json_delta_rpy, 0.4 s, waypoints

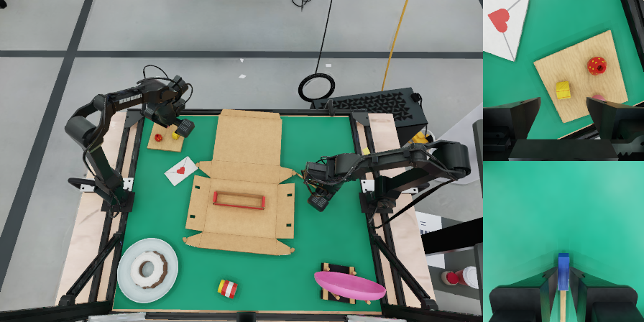R 30 -285 15, 0 0 -100, -78 63 0, 11. L 262 285 66, 0 2 -100, 48 88 1, 64. Camera -284 9 1012, 40 1 -91, 1 -100 -1

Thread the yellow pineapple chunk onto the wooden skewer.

{"right": {"position": {"x": 0.7, "y": 0.6, "z": 11.7}, "rotation": {"roll": 0.1, "pitch": 0.0, "yaw": 0.3}, "grip": 0.00}, "left": {"position": {"x": 1.3, "y": 0.1, "z": -8.9}, "rotation": {"roll": 0.0, "pitch": 0.0, "yaw": -0.1}}}
